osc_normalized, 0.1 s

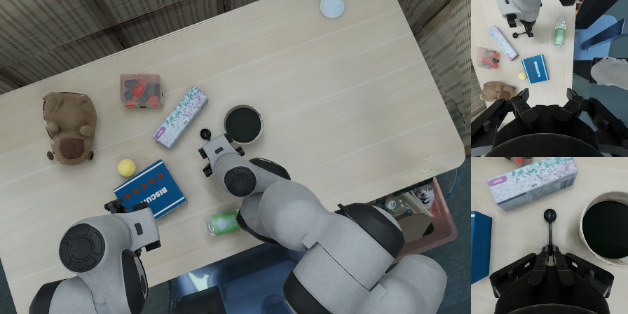R 477 20 22, 33 8 -94, 24 -97 0, 7. L 339 258 329, 5 1 -100, -100 -2 -5, 85. Camera 298 20 1326, 13 -3 -99, -30 -95 -1

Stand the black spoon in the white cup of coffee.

[0.001, -0.004, 0.036, -0.002, 0.020, 0.001, 1.00, 0.000, 0.000, 0.000, 0.000, 0.000, 0.000, -1.00]
